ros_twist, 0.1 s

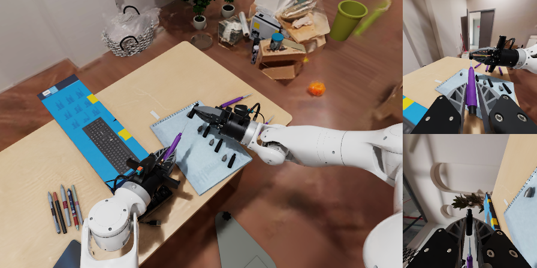R 518 -278 147, 89 43 11, 13 -3 -99, 13. L 467 -147 131, 40 -87 -28, -91 -42 0, 16. Camera 155 2 763, 40 -34 -85, -64 -77 0

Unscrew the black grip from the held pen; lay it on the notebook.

right_twist: {linear: {x: 0.041, y: -0.042, z: -0.052}, angular: {x: -0.27, y: 0.65, z: -0.01}}
right_gripper: {position: 0.000}
left_twist: {linear: {x: 0.000, y: 0.000, z: 0.000}, angular: {x: 0.00, y: 0.00, z: 0.00}}
left_gripper: {position: 0.000}
